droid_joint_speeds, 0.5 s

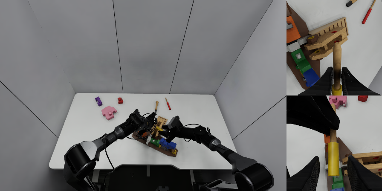R joints 22 82 -42 78 34 -93, 283 -68 197, 38 74 -55, 83 -53 -15, 34. L joints -45 95 -75 5 39 -96, 314 -8 206, 42 -40 -81, 60 -55 58, 9. Camera -101 59 970, 63 -2 -77, 0 -100 2

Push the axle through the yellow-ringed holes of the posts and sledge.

[0.07, 0.09, -0.02, 0.13, -0.06, -0.11, 0.67, 0.00, 0.00, 0.00, 0.00, 0.00, 0.00, 1.00]
